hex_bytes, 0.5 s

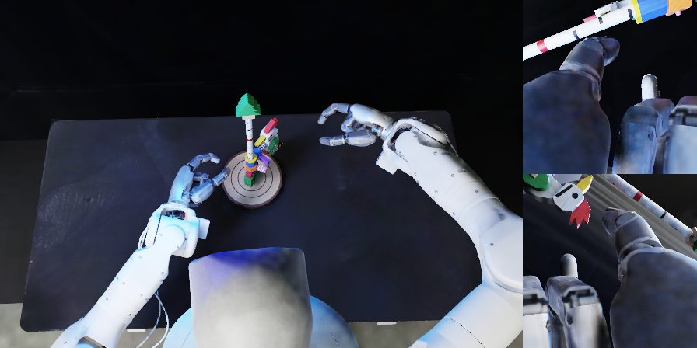R 141 982 487, -86 50 -11, 0 -23 -97, 43, tips -50 -68 203, -48 -122 203, -26 -75 100, -5 -78 94, 13 -85 83. L -105 1055 428, 82 26 50, -57 43 70, 38, tips -46 73 197, -45 119 198, -25 76 99, -4 79 94, 15 84 84. Camera 1231, -1 93 36, 100 1 0

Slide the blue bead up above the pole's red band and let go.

80080080080080080086B80080080080080080080080080080080080080080080091C7E985F574766A91967800800800800800800800800800800800800800800800
